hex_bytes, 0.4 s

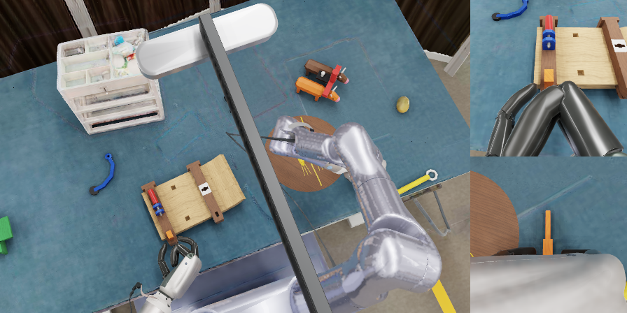R 333 1248 435, 9 87 49, 98 0 -19, 33, tips -14 96 115, -32 119 142, -31 74 86, -43 74 67, -58 71 57. L -147 1180 230, -33 61 72, 90 -2 44, 26, tips 20 96 116, 44 114 141, 34 77 77, 47 83 63, 62 81 51. Camera 1262, 0 94 35, 100 0 0

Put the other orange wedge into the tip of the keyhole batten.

7FF8018138007FD811CEA80B8117DE8037DA7F5800800800800800800800800800800800800800800800AC8800800800800800800800800800800800800800800800
